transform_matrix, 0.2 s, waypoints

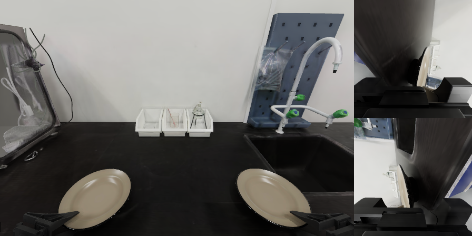R 332 -351 44, 89 20 -40, -40 -7 -91, 52. L 335 314 44, 88 -23 -42, 41 -9 91, 52. Camera 91 14 512, 90 -1 -44, -1 -100 1
right matrix: 0.213 -0.398 0.892 0.332 -0.977 -0.070 0.201 -0.351 -0.018 -0.915 -0.404 0.044; gripper: 0.052
left matrix: 0.245 0.405 0.881 0.335 0.969 -0.091 -0.228 0.314 -0.013 0.910 -0.415 0.044; gripper: 0.052

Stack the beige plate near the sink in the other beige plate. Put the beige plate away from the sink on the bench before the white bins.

right matrix: 0.223 -0.392 0.893 0.331 -0.975 -0.079 0.209 -0.351 -0.012 -0.917 -0.399 0.044; gripper: 0.012
left matrix: 0.253 0.400 0.881 0.335 0.967 -0.090 -0.236 0.315 -0.015 0.912 -0.410 0.044; gripper: 0.013
